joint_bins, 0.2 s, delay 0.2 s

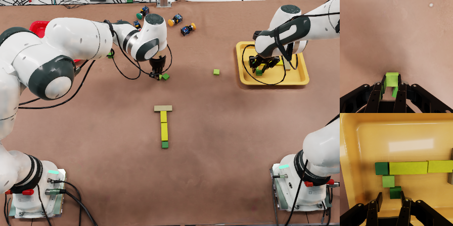R joints 2 17 6 -136 1 149 9, 482 -454 32, -7 1 -100, -4 -100 0, 44. L joints -49 43 3 -92 -3 134 -109, 474 38 18, -2 1 -100, 90 -43 -3, 27. Camera -179 -14 1016, 41 0 -91, -2 -100 -1

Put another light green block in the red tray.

134 129 129 130 126 129 139 129 132 122 128 123 130 129 134 0
